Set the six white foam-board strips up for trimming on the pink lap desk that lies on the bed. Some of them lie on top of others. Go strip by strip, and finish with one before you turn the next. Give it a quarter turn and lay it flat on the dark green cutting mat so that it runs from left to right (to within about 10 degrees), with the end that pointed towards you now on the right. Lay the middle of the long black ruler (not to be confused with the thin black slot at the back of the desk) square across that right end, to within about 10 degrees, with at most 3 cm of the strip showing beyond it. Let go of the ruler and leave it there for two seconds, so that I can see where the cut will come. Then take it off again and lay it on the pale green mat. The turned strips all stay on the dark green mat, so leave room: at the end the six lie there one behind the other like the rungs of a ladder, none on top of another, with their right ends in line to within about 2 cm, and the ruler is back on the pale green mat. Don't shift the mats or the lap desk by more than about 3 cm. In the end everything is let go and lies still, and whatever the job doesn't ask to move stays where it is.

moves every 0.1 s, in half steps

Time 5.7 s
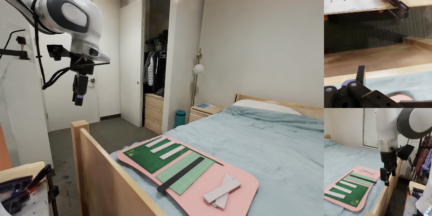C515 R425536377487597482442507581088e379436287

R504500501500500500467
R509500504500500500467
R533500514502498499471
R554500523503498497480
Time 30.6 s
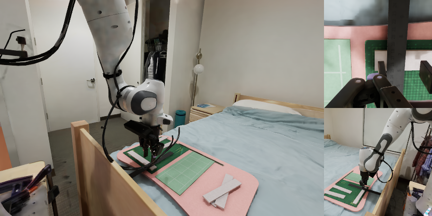C515 R493598391498600499426499568045e441447335

R509556504
R510546506
R510530508
R510518508500500494500
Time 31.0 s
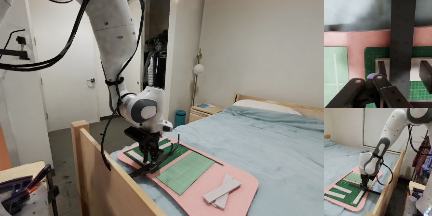C515 R493605391497600499427498568045e445450337

R510510508500500494500
R510506506500500494500
R507504504500500494500
R507506504500500494500
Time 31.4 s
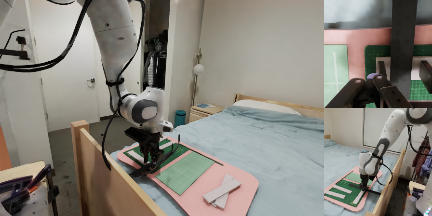C515 R493605391498600499426499568045e445451338

R505506503500500494500
R503504503
hold
hold
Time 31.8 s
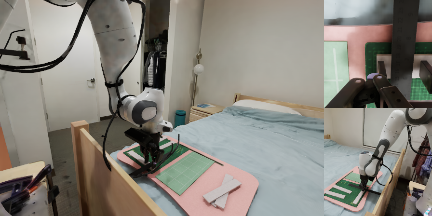C515 R494606392500600499426500568045e445451339

hold
hold
hold
R497500497500500500460
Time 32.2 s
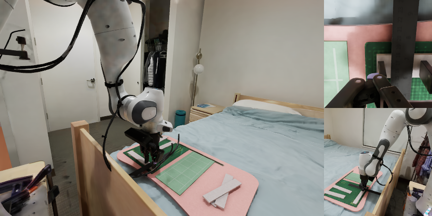C515 R494606392500600499427500568045e445451339

R497500497500500500460
R497500497500500500460
R494500500501500502467
R494502500501500502473
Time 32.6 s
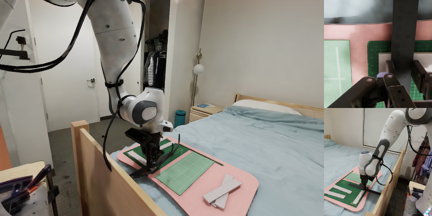C515 R495606392500600500427501568026e445451339

R494502500501500502473
R494502500501500502473
R494502500
R494488500
R494476500
R504452499
R514430496
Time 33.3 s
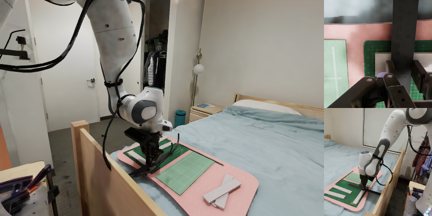C515 R494604393500600500426500568026e445451338

R556422493
R595420493
R640438496
R670458500
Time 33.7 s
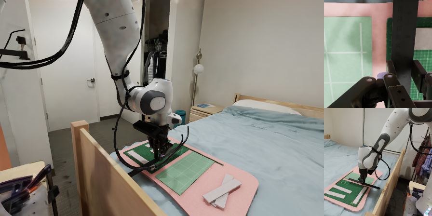C515 R503596391501600499428501569026e444448335

R683478504
R689498509
R661518513
R633530516
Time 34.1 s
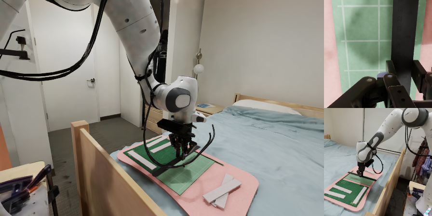C515 R530593390502600499428502569026e454456334

R586544518
R554552516
R531552514
R523546510
